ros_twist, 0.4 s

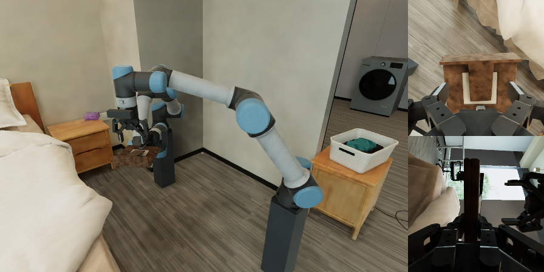R 521 88 809, 77 64 7, -5 -4 100, 17. L 596 157 900, 0 0 -100, 64 -77 0, 85. Camera 977 1015 1338, -61 -67 -42, -74 67 0

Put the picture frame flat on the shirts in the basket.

right_twist: {linear: {x: 0.000, y: 0.000, z: 0.000}, angular: {x: 0.00, y: 0.00, z: 0.00}}
right_gripper: {position: 0.000}
left_twist: {linear: {x: -0.001, y: 0.000, z: 0.001}, angular: {x: 0.00, y: 0.00, z: 0.00}}
left_gripper: {position: 0.085}
